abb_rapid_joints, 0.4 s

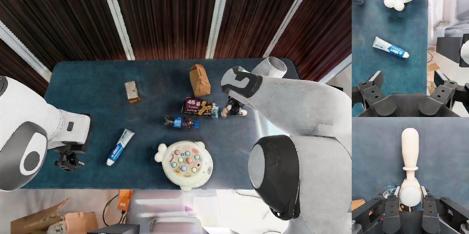R joints -4 30 -2 -113 24 138 18, 600 -275 65, -2 26 -97, -100 -5 0, 32. L joints 0 -41 -1 -153 -1 112 45, 329 244 317, 0 0 -100, -100 0 0, 85. Camera 182 -52 883, 41 3 -91, 3 -100 -2
T_ROB_R: MoveAbsJ [-4.3,30.1,-1.9,-112.8,23.8,138.0,17.7], vmax, fine, tool0;
T_ROB_R: g_MoveTo 31.5;
T_ROB_L: MoveAbsJ [0.3,-41.3,-0.9,-153.2,-0.9,112.2,45.0], vmax, fine, tool0;
T_ROB_L: g_MoveTo 84.9;

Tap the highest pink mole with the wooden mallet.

T_ROB_R: MoveAbsJ [-4.3,30.2,-1.9,-112.8,23.8,138.0,17.6], vmax, fine, tool0;
T_ROB_R: g_MoveTo 56.5;
